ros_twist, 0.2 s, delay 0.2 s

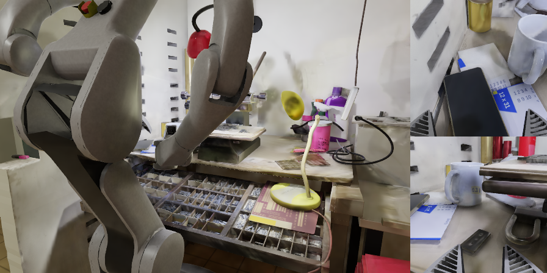R 285 107 28, 87 43 -25, 44 -90 0, 43. L 321 328 99, 68 13 -72, 19 -98 -1, 100. Camera -619 -460 320, 88 43 -21, 43 -90 -1

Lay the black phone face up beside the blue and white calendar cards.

right_twist: {linear: {x: 0.000, y: 0.000, z: 0.001}, angular: {x: 0.00, y: 0.00, z: 0.00}}
right_gripper: {position: 0.046}
left_twist: {linear: {x: 0.000, y: 0.000, z: 0.000}, angular: {x: 0.00, y: 0.00, z: 0.00}}
left_gripper: {position: 0.100}
